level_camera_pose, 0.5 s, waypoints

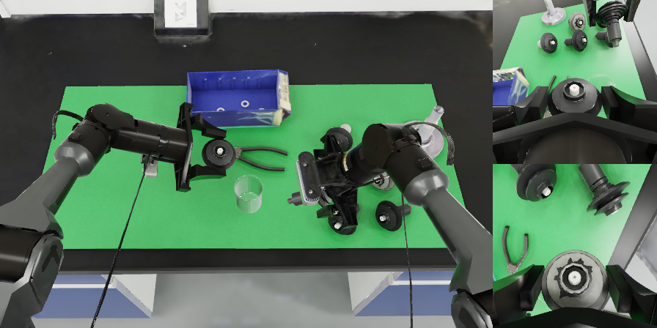R 128 717 349, -32 94 12, 16 17 -97, 65. L -60 687 416, 82 56 12, 0 20 -98, 64. Camera 849, -1 87 50, 100 1 0
R532679337468594512516517403065 L485672354582556512500520402064

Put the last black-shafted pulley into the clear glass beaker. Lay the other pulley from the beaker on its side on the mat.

R530680337454588507500508400024 L493664353589545509508506400023
